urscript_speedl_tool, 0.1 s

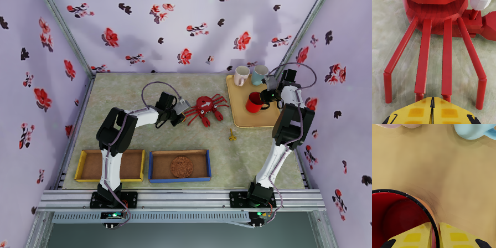R 427 863 688, -17 83 53, 96 1 29, 6. L -5 918 592, 59 72 36, 52 0 -86, 0. Camera 949, 1 86 51, 100 -1 0

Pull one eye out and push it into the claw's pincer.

speedl(in_tool([0.000, -0.005, 0.010, 0.00, 0.00, 0.00]), a=5) # right
rq_move(254) # right
speedl(in_tool([0.013, -0.003, -0.010, 0.01, -0.01, -0.03]), a=5) # left
rq_move(145) # left
